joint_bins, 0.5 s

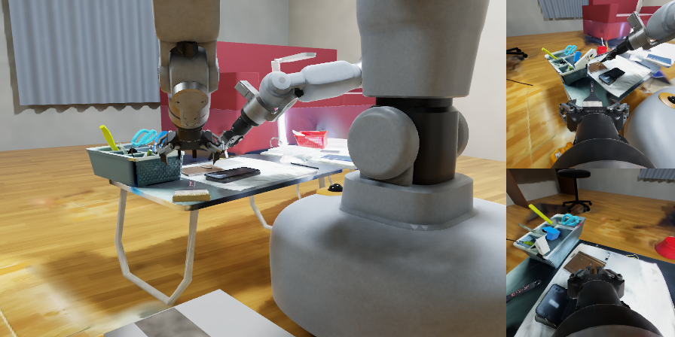R joints -16 74 -54 84 82 -23 49, 573 110 43, 65 29 -70, 41 -91 1, 17. L joints 66 12 30 -116 -68 -18 0, 342 334 83, 64 -40 -66, -53 -85 0, 101. Camera -443 828 259, 74 -64 -20, -66 -76 0

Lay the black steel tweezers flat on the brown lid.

119 96 126 171 136 142 155 44 128 128 128 128 128 128 128 255
